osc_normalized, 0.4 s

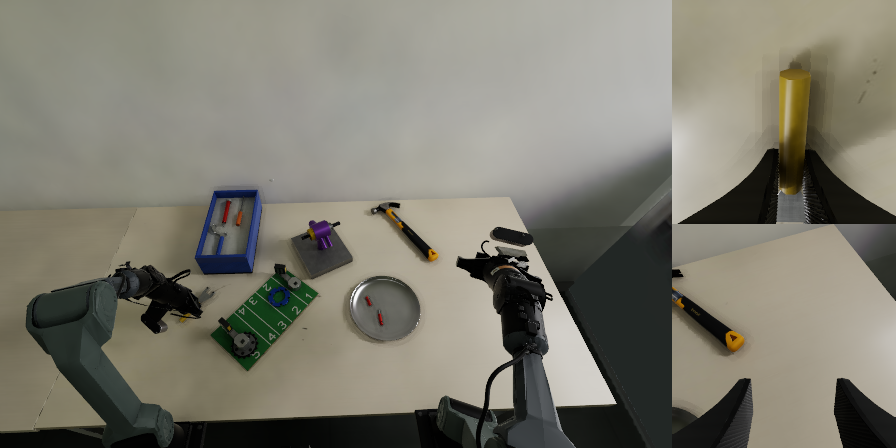R 288 -420 265, 71 -28 -65, -37 -93 -1, 47. L 338 336 18, 20 -16 -97, 62 78 0, 13. Camera -111 -55 895, 64 -2 -77, -4 -100 0

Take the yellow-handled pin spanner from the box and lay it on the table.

[0.000, 0.000, 0.000, 0.000, 0.000, 0.000, 0.07, -0.001, 0.002, 0.002, 0.000, 0.000, 0.000, 0.82]
